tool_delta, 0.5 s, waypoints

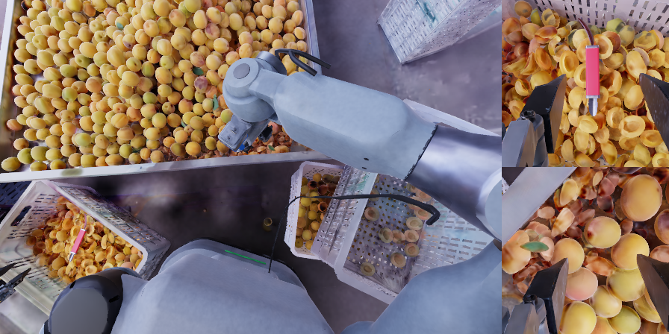R 10 650 218, 2 99 10, -81 -4 59, 50. L -687 743 -169, 16 84 52, 96 0 -28, 50. Camera 1146, 0 98 18, 100 0 0

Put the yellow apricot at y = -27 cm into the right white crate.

R504505569498500497500 L500500500500500500501
